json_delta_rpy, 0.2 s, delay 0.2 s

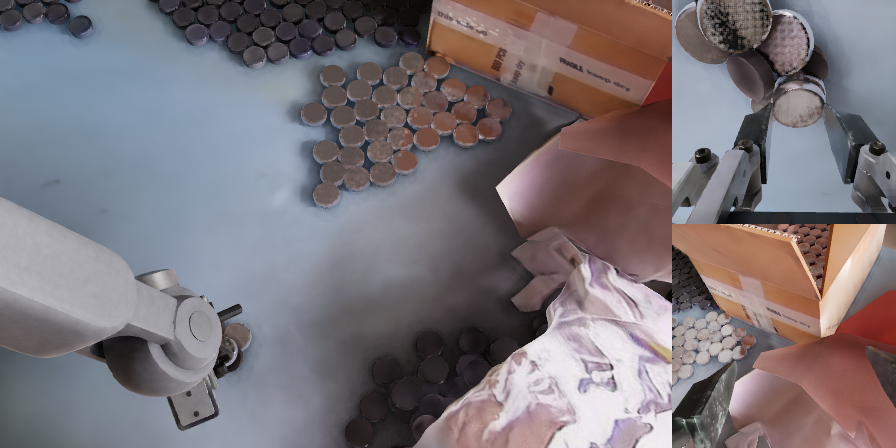R 541 -321 294, 78 25 -57, 28 -96 -3, 88. L 342 237 40, 30 17 -94, -50 87 0, 33. Camera 102 13 977, 39 5 -92, 13 -99 0

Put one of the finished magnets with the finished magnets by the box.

{"left": {"position": {"x": 0.7, "y": -0.4, "z": 10.3}, "rotation": {"roll": -0.1, "pitch": -0.2, "yaw": 0.1}, "grip": 0.31}}
